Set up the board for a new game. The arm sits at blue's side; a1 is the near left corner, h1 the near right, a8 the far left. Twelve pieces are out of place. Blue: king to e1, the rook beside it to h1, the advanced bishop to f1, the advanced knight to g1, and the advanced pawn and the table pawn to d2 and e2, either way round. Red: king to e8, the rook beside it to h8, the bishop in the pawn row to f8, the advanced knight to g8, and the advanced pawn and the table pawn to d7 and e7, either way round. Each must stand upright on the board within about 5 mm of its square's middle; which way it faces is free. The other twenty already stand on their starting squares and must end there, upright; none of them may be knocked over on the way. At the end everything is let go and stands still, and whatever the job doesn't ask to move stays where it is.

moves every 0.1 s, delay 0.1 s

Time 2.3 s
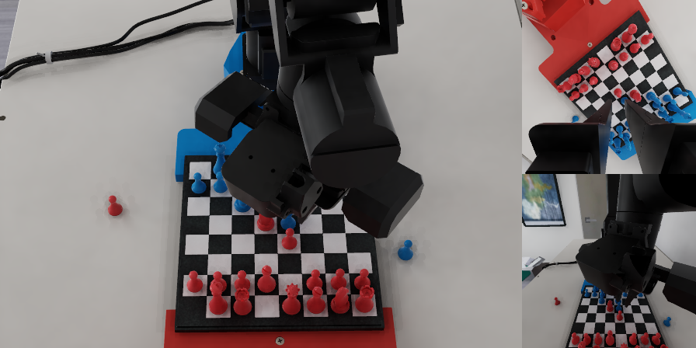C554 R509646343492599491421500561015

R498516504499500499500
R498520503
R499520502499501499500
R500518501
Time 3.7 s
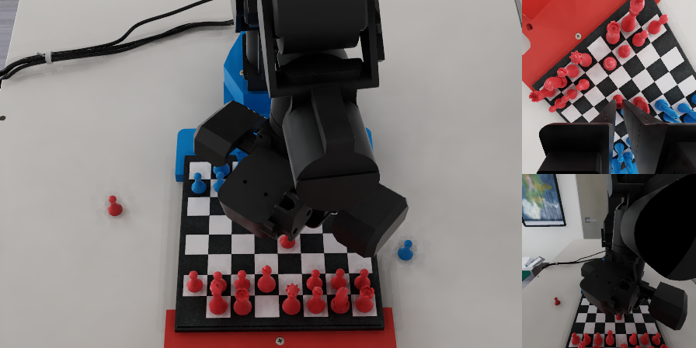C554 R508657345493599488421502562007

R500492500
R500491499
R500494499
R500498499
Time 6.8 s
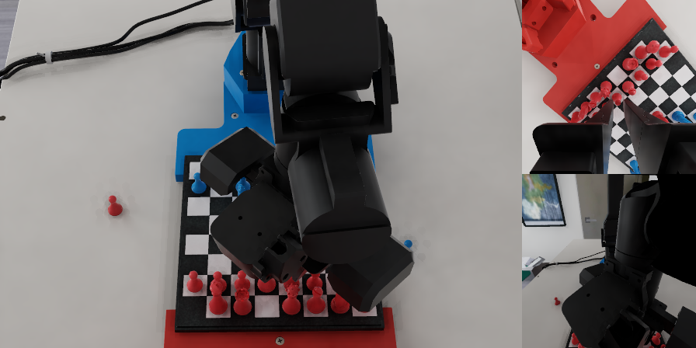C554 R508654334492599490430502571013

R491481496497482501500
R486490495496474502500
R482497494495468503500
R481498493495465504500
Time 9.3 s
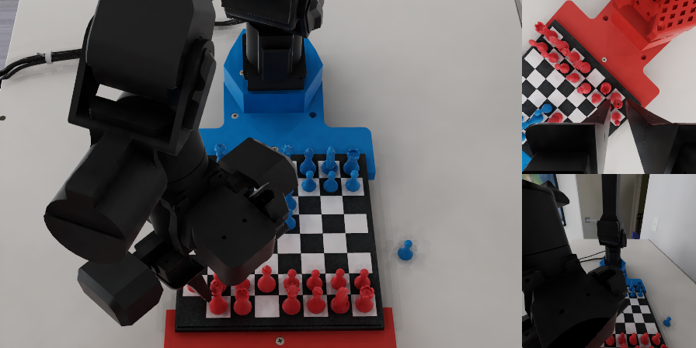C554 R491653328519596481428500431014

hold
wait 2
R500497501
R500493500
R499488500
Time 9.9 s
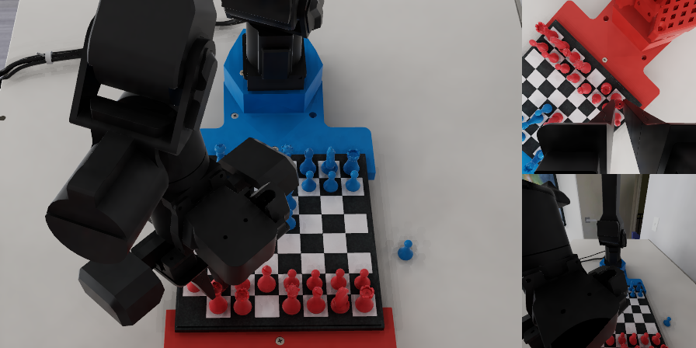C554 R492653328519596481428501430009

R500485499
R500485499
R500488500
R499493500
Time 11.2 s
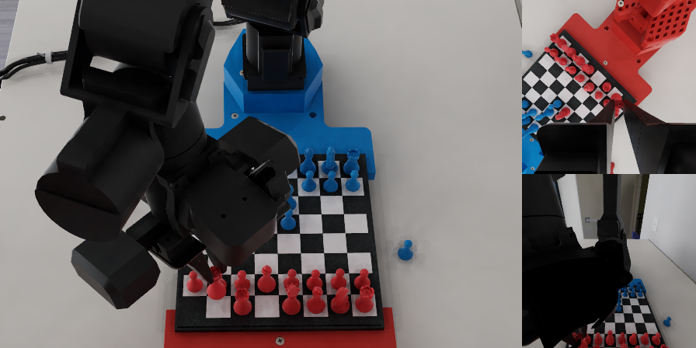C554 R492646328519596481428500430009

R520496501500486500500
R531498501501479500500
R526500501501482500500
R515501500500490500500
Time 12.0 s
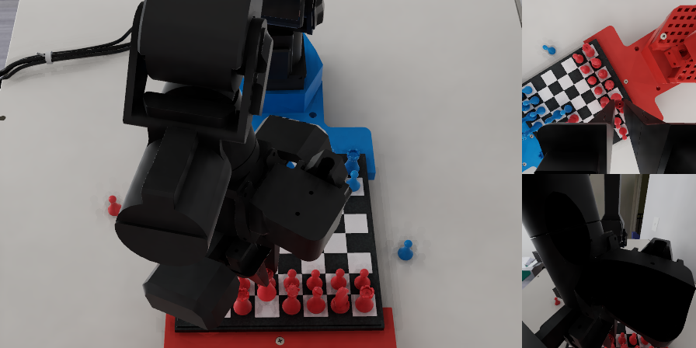C554 R502648328523596487449500414009

R500515500
R500508500
R501503500500500499506
R500502501500500499506
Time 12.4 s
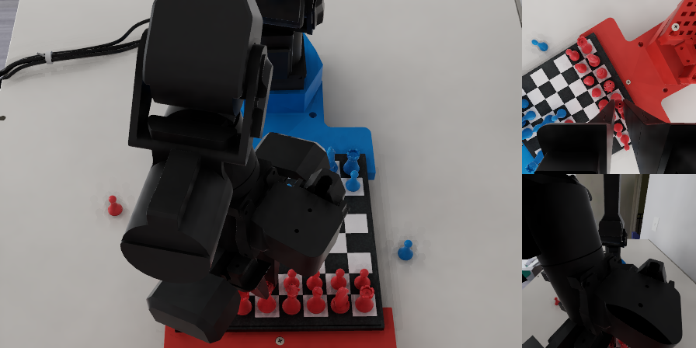C554 R502653328523596487449500414009

hold
hold
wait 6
R500495500
R499491500
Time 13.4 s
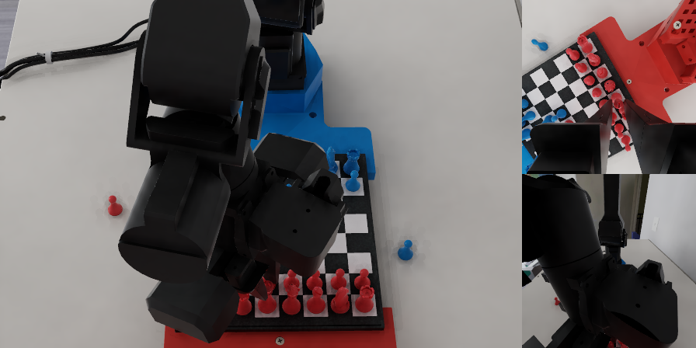C554 R502653328524596487449501414014

R496488500500496502500
R494489499501492504500
R490497499503486508505
R487505499504482510505
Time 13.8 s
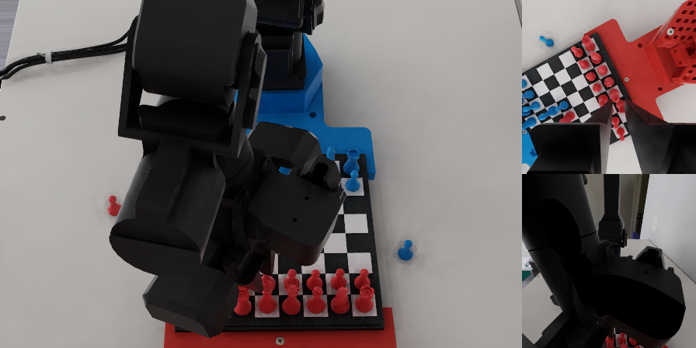C554 R501649328522597490456500410015

R489508499503486508500
R493508498502491505500
R497505499501496502500
hold
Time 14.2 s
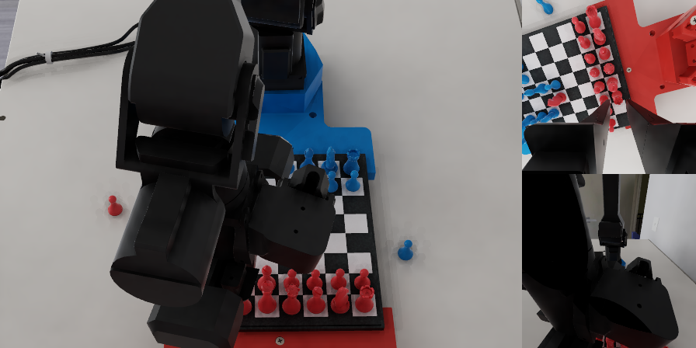C554 R497652328514599497472501404019

hold
hold
hold
R500502500
R500505500
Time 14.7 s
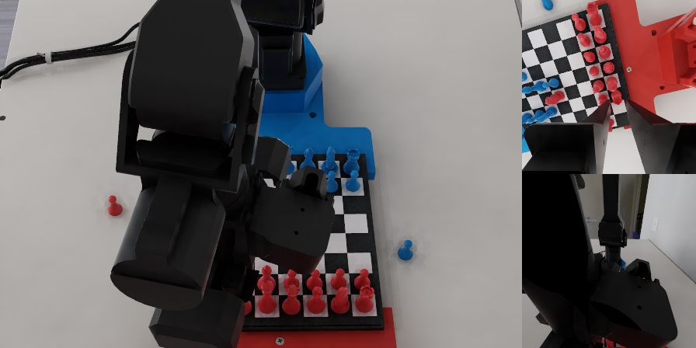C554 R497652328514599497474501404019

R500508500
R500510499
R500508500
R500505500
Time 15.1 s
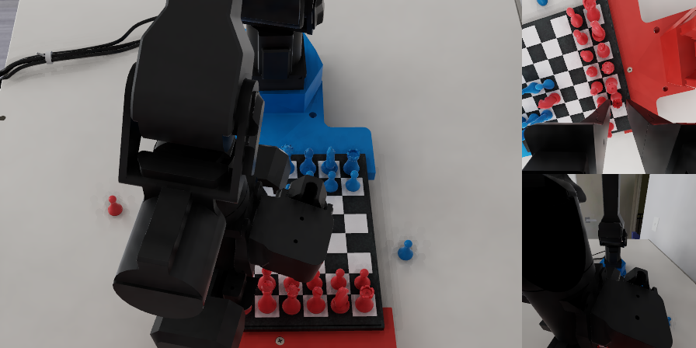C554 R497655328514599497473501404019

R500501500500500501491
R500501501500500501491
hold
hold
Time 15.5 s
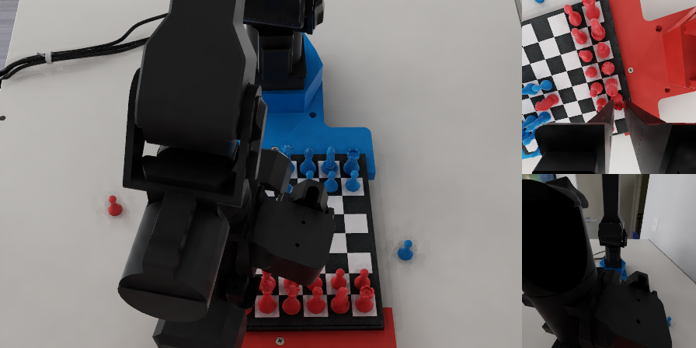C554 R497656328513599497473501404010

hold
R500497501
R500495501
R500492499
R500491499
R500494499
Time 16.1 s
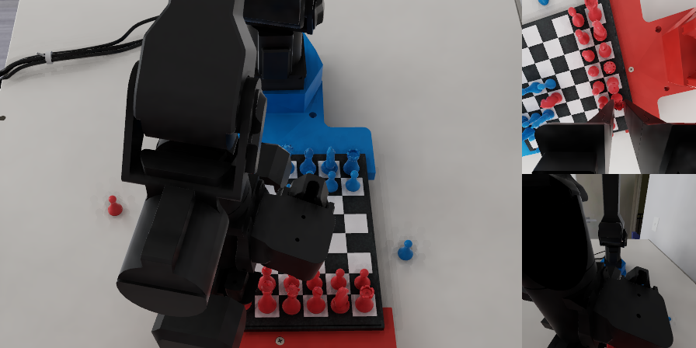C554 R497654328513599497473501404010

R500498500
hold
hold
R495499500500505499500
R490498500500510499500
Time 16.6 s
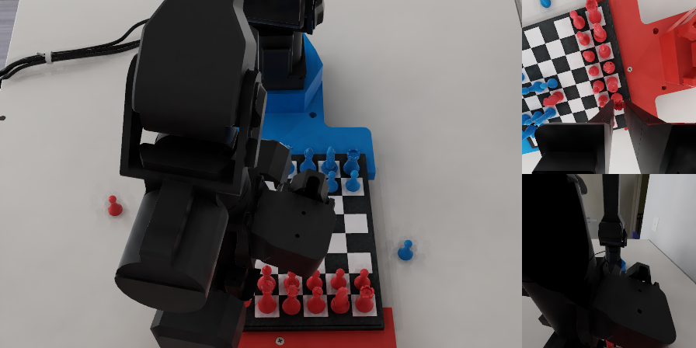C554 R497653328513599497473501404010

R481500500500520500500
R474501500500528500500
R477505500500524500500
R484508500500516500500
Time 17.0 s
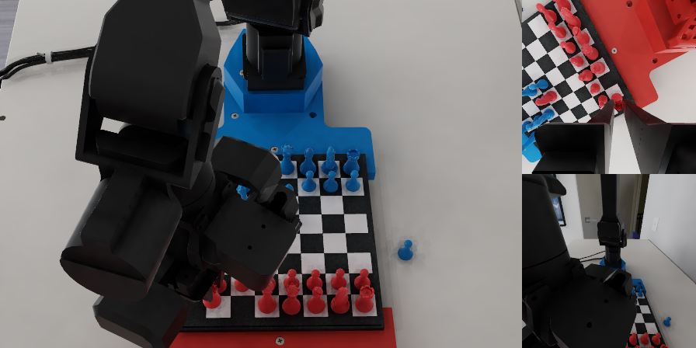C554 R489653328512599493446501416010

R493508501500507500500
R498506500
R500503500
hold
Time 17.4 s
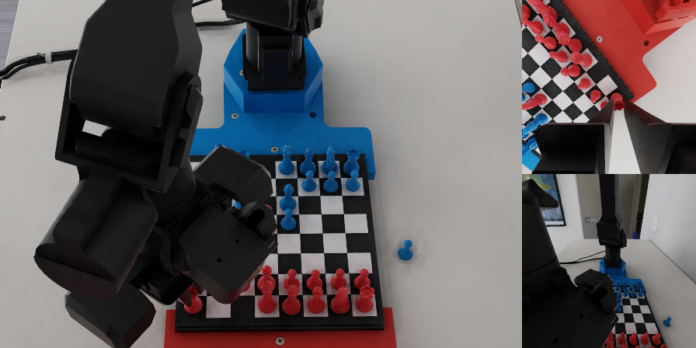C554 R486656328511599492438500422010

R500500501501500500506
R501500501501500500505
hold
hold
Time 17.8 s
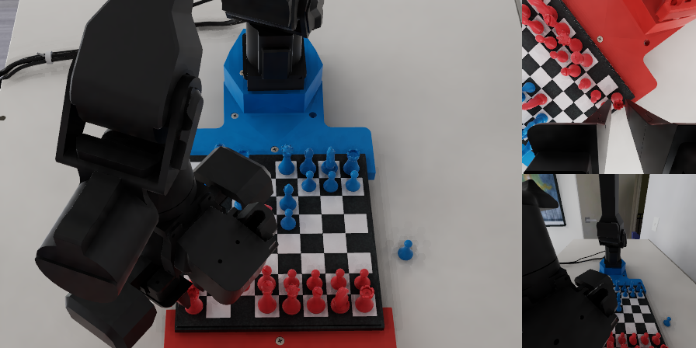C554 R486656328511599492438501422015

hold
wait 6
R500494499
R501488499499500499500
R510484503498504498500
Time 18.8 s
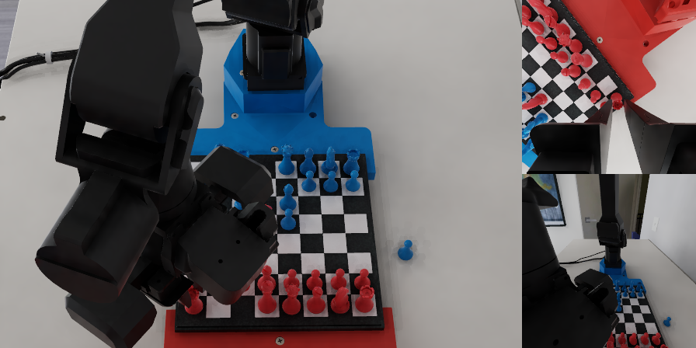C554 R486655328511599492438501422014

R519482507497509496500
R531490511495514494500
R538497513493517492500
R532503511495514494500
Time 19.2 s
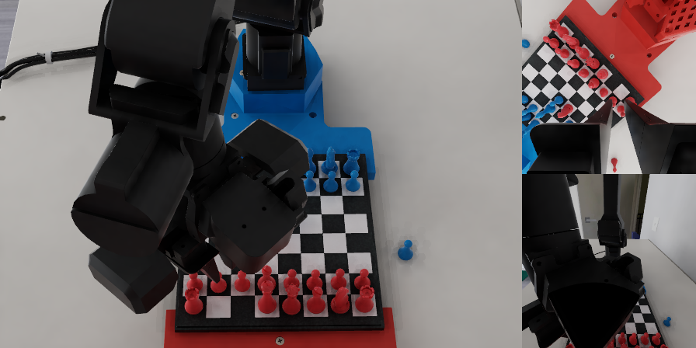C554 R495650331514598486428500431014

R521504507497510496500
R509503503499504498500
R503501501
hold
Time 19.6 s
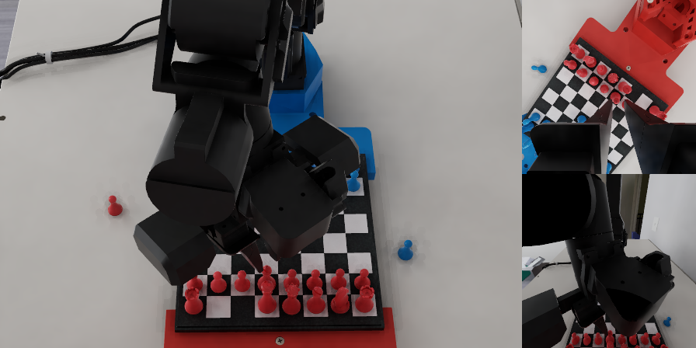C554 R502651333516597480420501440014

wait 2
R500502500
R501506500
R501510500
R500512500
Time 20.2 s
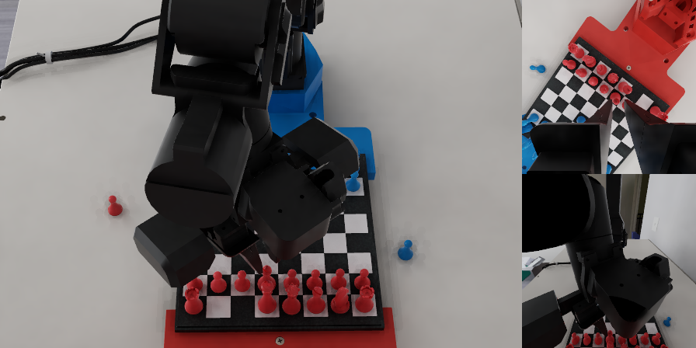C554 R502652333517597480420501440014

R500509500
R500507501
R500503500500500500493
R500501500500500500493
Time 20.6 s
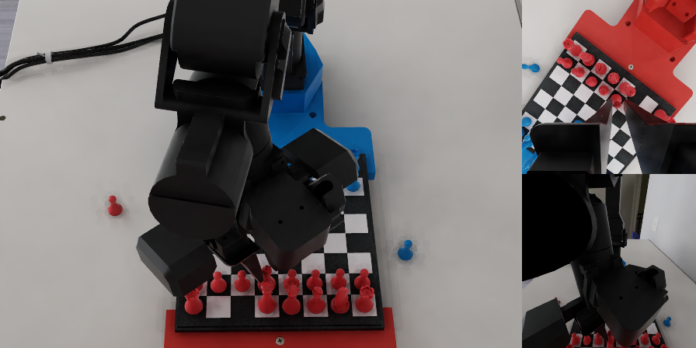C554 R502655333517597480420501440011

hold
hold
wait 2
R500496500
R500492500
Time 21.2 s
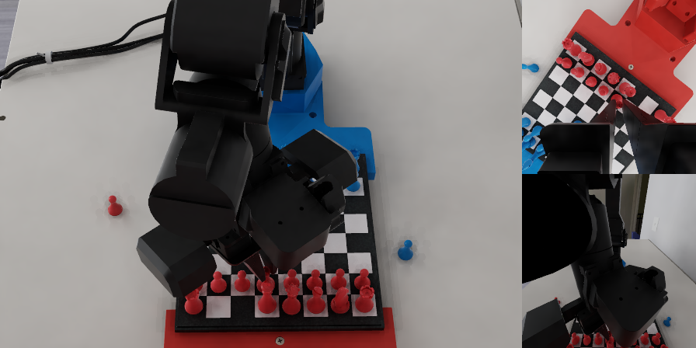C554 R502655333517596480420501440006

R500487501
R500484501
R500484501
R500487501
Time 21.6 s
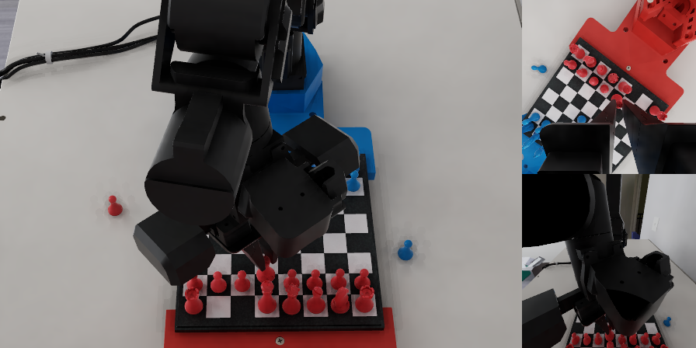C554 R502650334517597480420501440006

R500493500
R500498500
hold
hold
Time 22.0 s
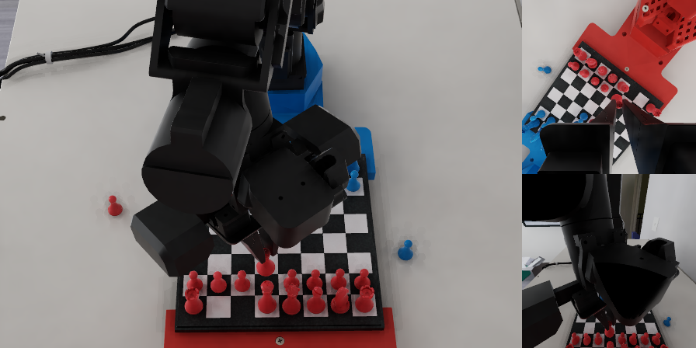C554 R502647333517596480420501440006

hold
R500496499500498500500
R499491499500496500500
R496489496500488501500
R494491495500481501500
R493495494500474501500
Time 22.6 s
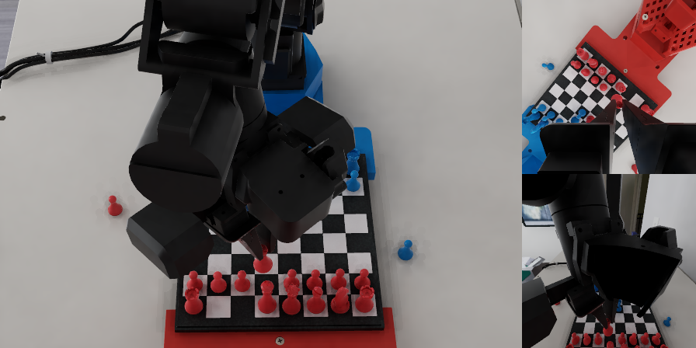C554 R501644332518597481427501432006

R492499493500470501500
R492503492500471501500
R493506492500473501500
R495514495500481501500
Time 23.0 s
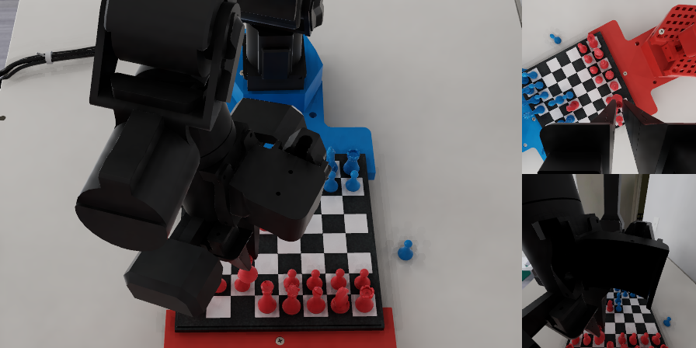C554 R498644329524597490459501409006

R497521496500487501500
R499524498500494500500
R499524499
R499516500
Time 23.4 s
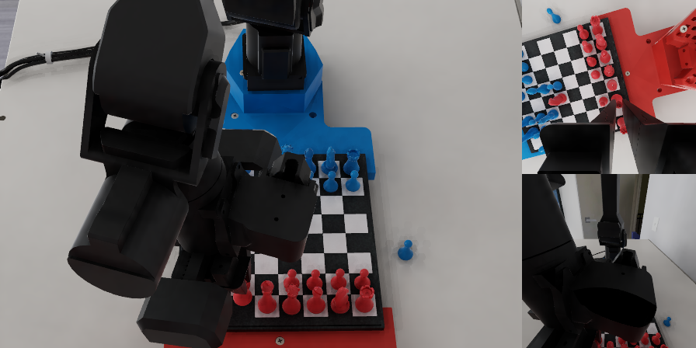C554 R497652328525597494473501404006

R500509500
R500503500500501500508
R500502500500500500508
R500501500500500500505
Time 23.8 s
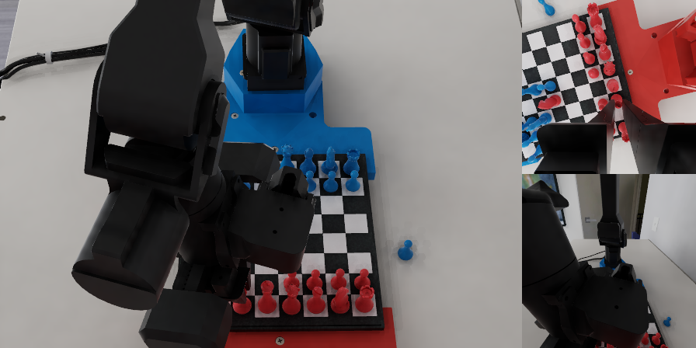C554 R497655328525597493473500404012

hold
hold
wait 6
R500495501501501500500
R500489501
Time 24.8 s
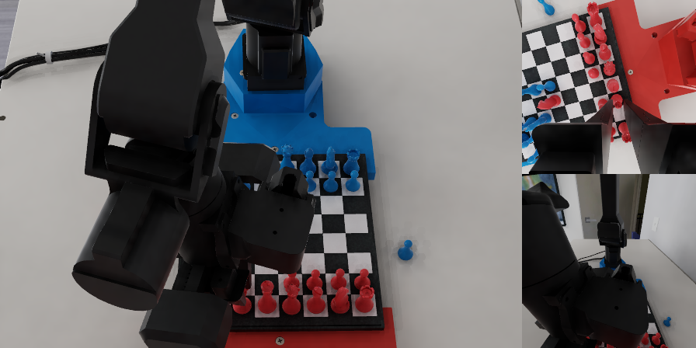C554 R497656328525597493473500404013

R500484502502509500500
R501484506504516501500
R502490509507525501500
R503496511509530501500
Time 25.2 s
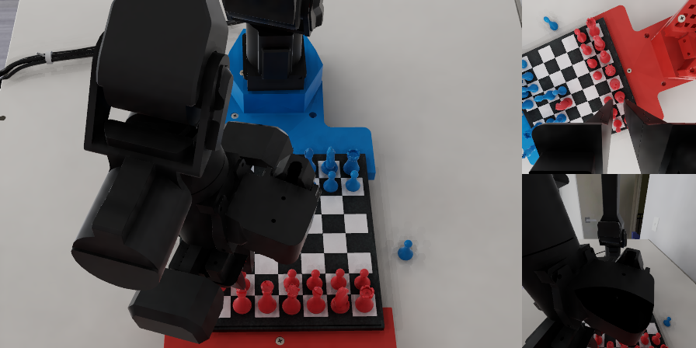C554 R497650330524597494459505409013

R503500512510533501500
R503500512510534502500
R503500513510534502500
R503500513510534502500
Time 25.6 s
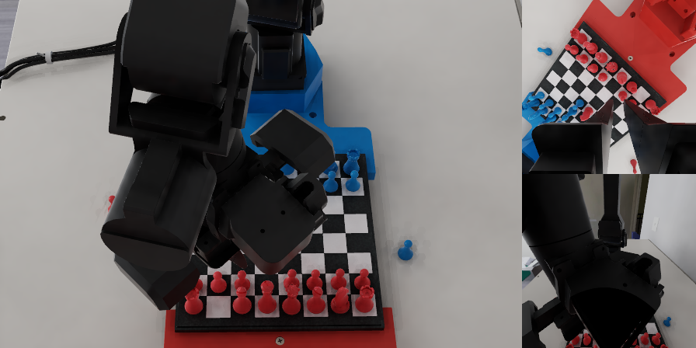C554 R499650335519598498423514438013

R503500513510534502500
R502500512510534502500
R502500512510534501500
R503501512510533501500
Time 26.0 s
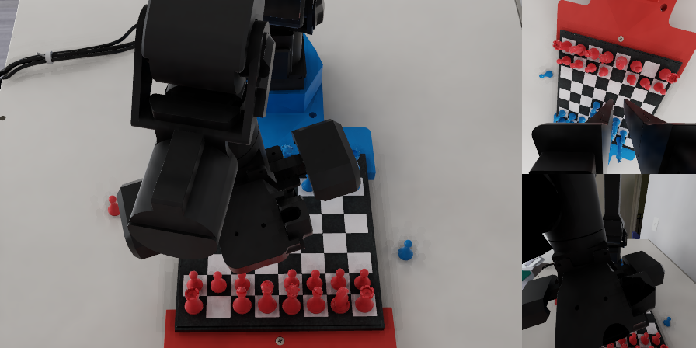C554 R500650340516599504403516482013

R504500513510533502500
R503500513510534502500
R503500513510534502500
R503500513510534502500
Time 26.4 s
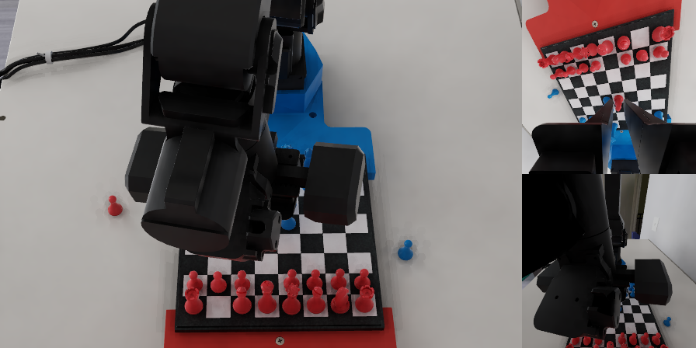C554 R501650345516598510405512529013

R503502511509531501500
R503504510509529501500
R502505507506520501500
R501506505504513501500
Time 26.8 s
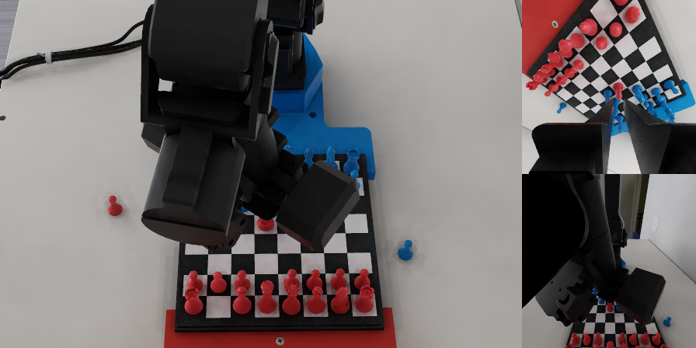C554 R503650349519597516425504566013

R500504502502506500500
hold
hold
hold
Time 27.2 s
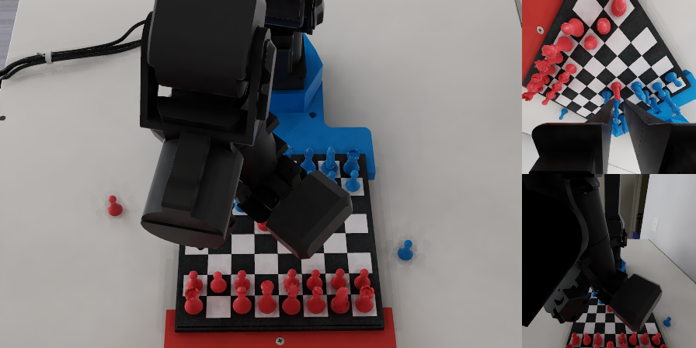C554 R503652350519597517431501572013

hold
R501503500499504500500
R502506501499508500500
R501510501500509499500
R500513499500509499500
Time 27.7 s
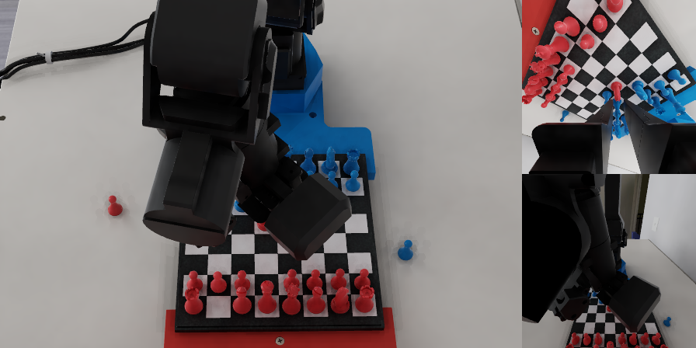C554 R503653351521597515435502576013

R500511500500505499500
R501506500
R500502500500501500495
R500501501500500500495
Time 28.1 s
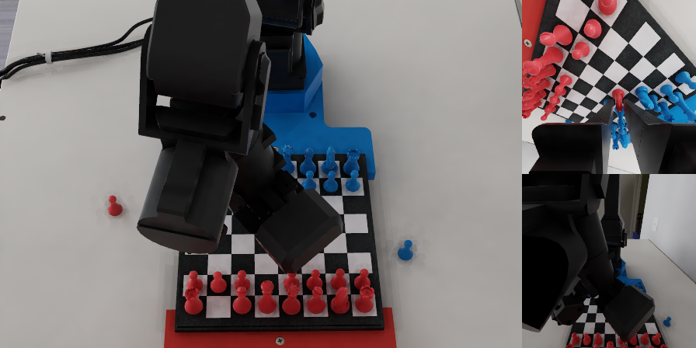C554 R503656350522597513441503580010

hold
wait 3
R500498500
R500494501
R500489500
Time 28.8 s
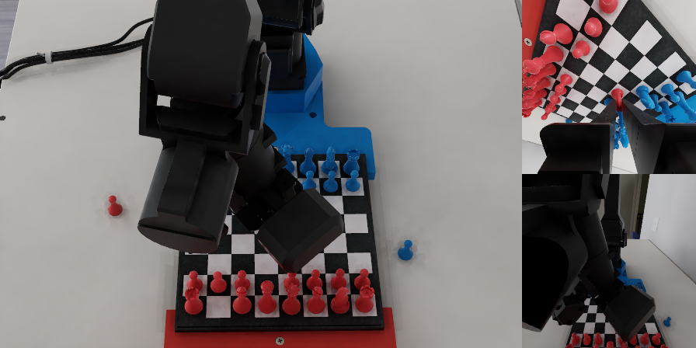C554 R504656350523597513441503580006

R500486500
R500487500
R500489500
R500494499
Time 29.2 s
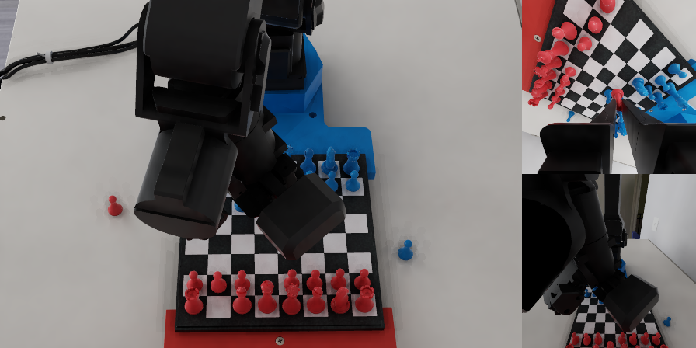C554 R504651350523596513441503580006

R500498499
hold
hold
R497497493500505500500
R493494486500510500500
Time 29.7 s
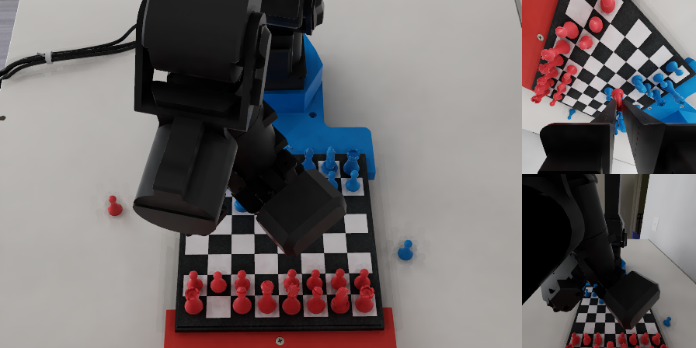C554 R504650350523596513441503581006

R485494468500522499500
R479496455500530499500
R478498455500531499500
R481500460500527500500
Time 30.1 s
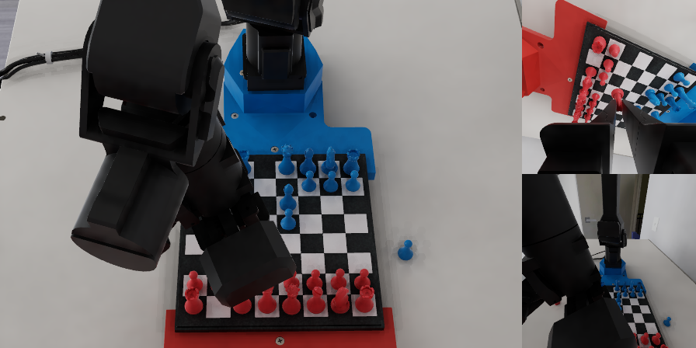C554 R497649337525597506469502595006

R489507476501516500500
R496512489501507500500
R499517497
R500518499
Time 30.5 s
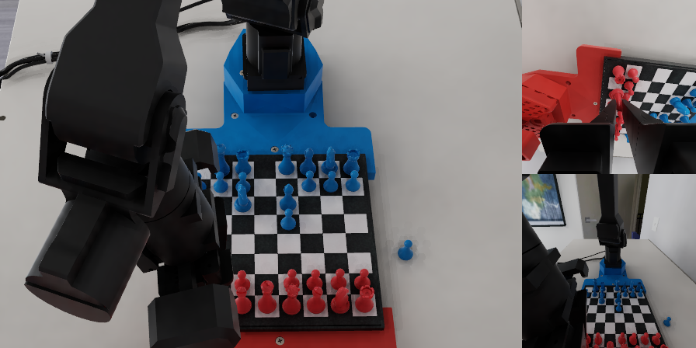C554 R493652329526597502489501599006

R500514500
R501508499
R501503500500500499506
R500501500499500499506
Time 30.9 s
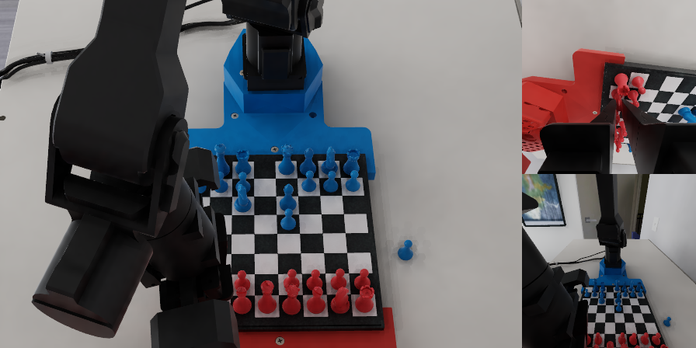C554 R493656328526597502489501599007

hold
hold
hold
hold
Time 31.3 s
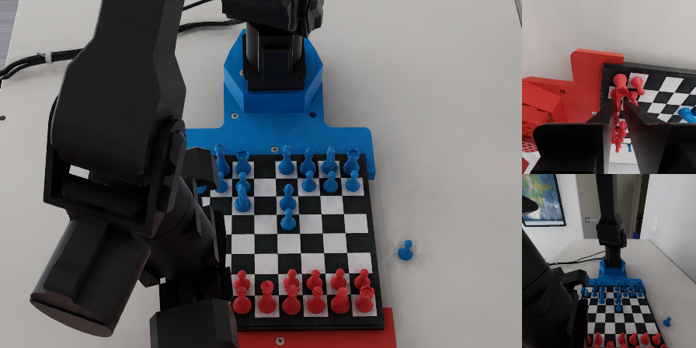C554 R493657329527596502489502599012

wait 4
R500494500
R500488500
R497483501499498501500
R496481505499495501500
R487488514498486504509
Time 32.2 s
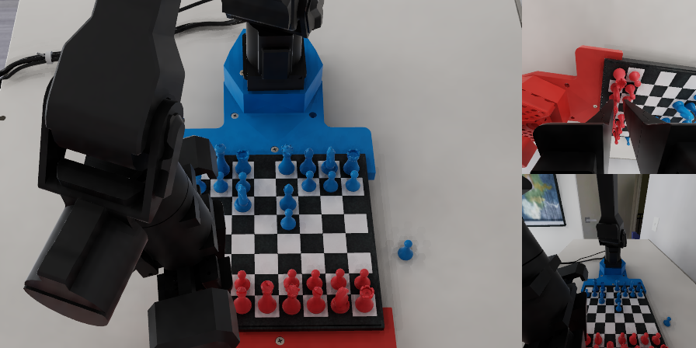C554 R492652329527596501487502599012

R479496522497478506509
R470501531496469508500
R466501535494464509500
R466503537494463510500
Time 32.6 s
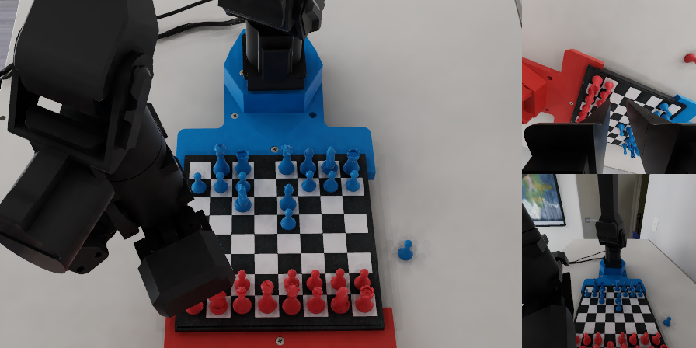C554 R484650339519598504455505589019

R465505536495463510500
R467513534496465509500
R468520532496468509500
R478519523497477506500
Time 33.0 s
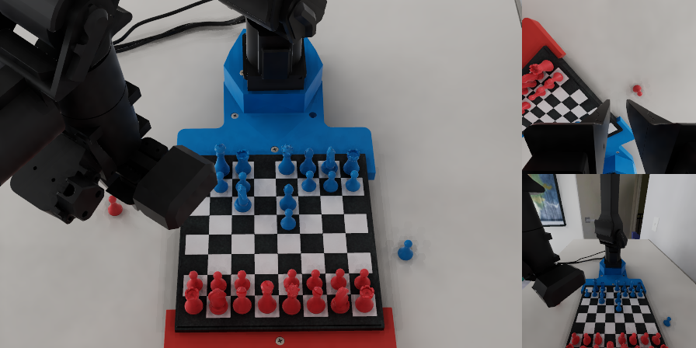C554 R471653353506600502417504556019

R486515514498485504500
R494508505499494502500
R499504502
hold
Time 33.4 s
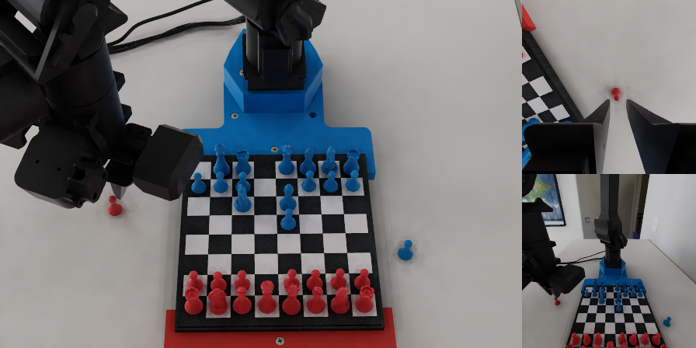C554 R466658358501600499408502539019

hold
hold
hold
R499502500
R500504500
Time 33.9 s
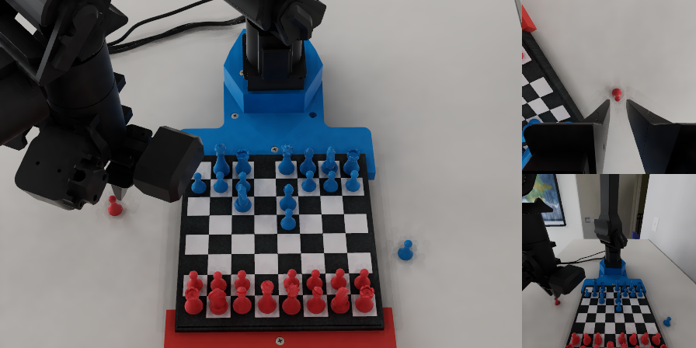C554 R466658358501600499408502540019

R500508500
R500510500
R500508500
R501505500
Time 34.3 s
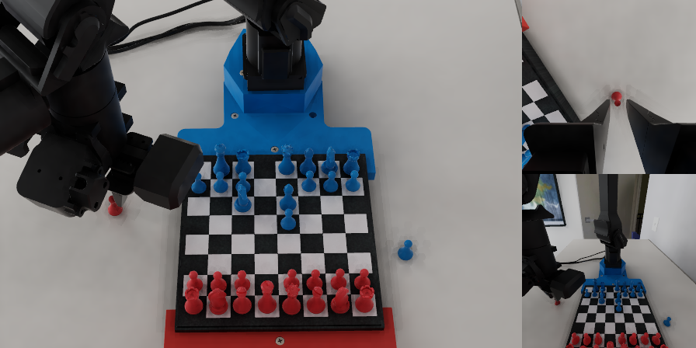C554 R465661358501600499408502540019

R500502500500500500488
R501501501500500500488
hold
hold
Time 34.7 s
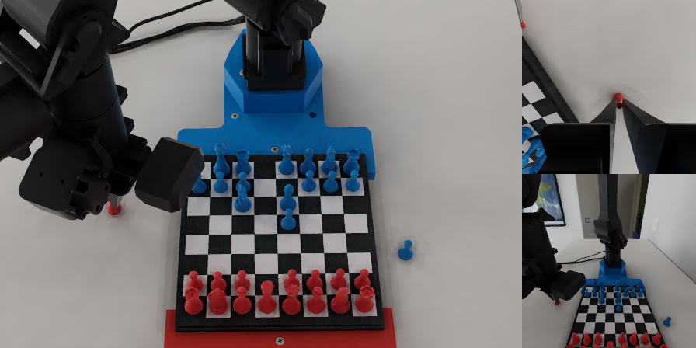C554 R466662358501600499408502540006

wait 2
R500496500
R500492500
R500487500
R500485500
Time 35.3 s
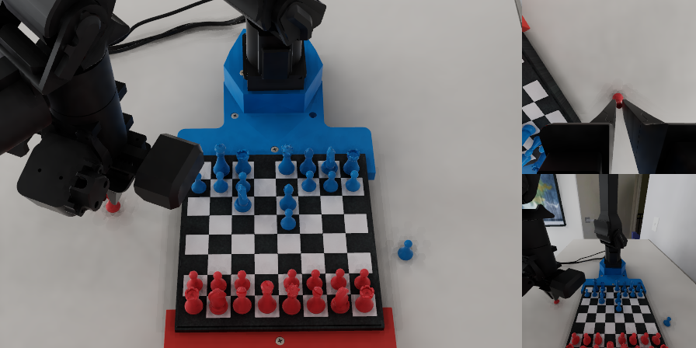C554 R466660358501600499408501540006

R500490500
R500497500
hold
hold
